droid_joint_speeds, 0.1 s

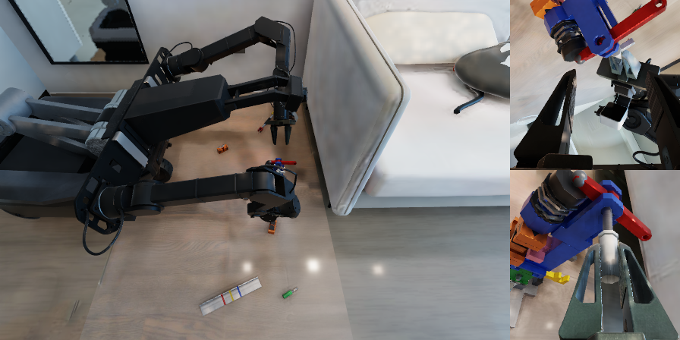R joints 15 92 -48 -59 59 -104, 351 -93 214, 19 96 -19, 71 0 70, 13. L joints -52 82 -71 -2 6 -67, 357 32 267, 5 -70 -71, 80 -40 45, 50. Camera 287 -663 980, -2 61 -79, 100 5 1

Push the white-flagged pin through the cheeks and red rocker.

[0.07, 0.01, 0.01, 0.01, -0.07, -0.03, 1.00, 0.00, 0.00, 0.00, 0.00, 0.00, 0.00, 0.51]
